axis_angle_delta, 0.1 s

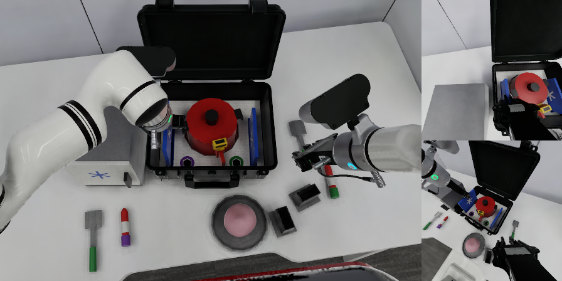R 352 -176 197, 38 19 -90, 45 -89 0, 21. L 471 80 134, 34 -3 -94, -10 -99 0, 8. Camera 107 26 827, 42 -5 -91, -11 -99 0

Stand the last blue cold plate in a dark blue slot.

right position: 0.0 0.0 0.0; gripper: 2.2
left position: 0.2 -0.2 -0.1; rotation: -0.46 -0.64 -0.62 0.2; gripper: 0.0
